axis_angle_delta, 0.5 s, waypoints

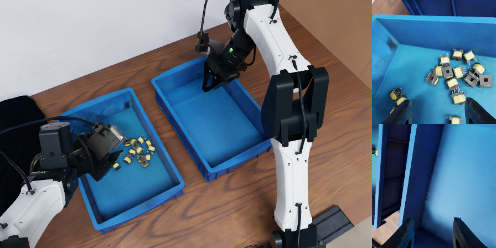R 423 -286 183, 7 49 -87, 22 -86 -47, 30. L 410 5 121, 41 -67 -62, -91 -31 -27, 46. Camera -16 12 834, 47 -24 -85, -46 -89 0

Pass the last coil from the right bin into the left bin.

right position: 0.0 0.0 0.0; rotation: 0.94 -0.33 0.01 0.1; gripper: 3.0
left position: -1.9 6.9 3.5; rotation: -0.35 -0.25 -0.90 1.4; gripper: 4.6
